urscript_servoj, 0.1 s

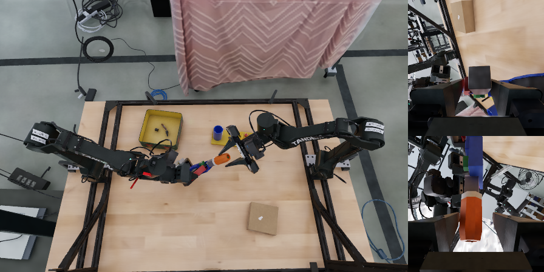R joints -16 85 36 36 -45 -37, 0 -51 203, -47 87 -16, -74 -48 -46, 44. L joints -12 77 40 5 -13 -85, -51 67 161, 4 -85 -52, 20 52 -83, 40. Camera -299 27 1019, 43 -1 -90, -2 -100 0
servoj([-0.2870, 1.4862, 0.6335, 0.6266, -0.7790, -0.6527]) # right
rq_move(113) # right
servoj([-0.2145, 1.3515, 0.7000, 0.0890, -0.2269, -1.4837]) # left
rq_move(127) # left

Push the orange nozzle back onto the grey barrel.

servoj([-0.3570, 1.2829, 0.5728, 0.4467, -0.7892, -0.6794]) # right
rq_move(110) # right
servoj([-0.2437, 1.2149, 0.6727, -0.0189, -0.3295, -1.2601]) # left
rq_move(255) # left
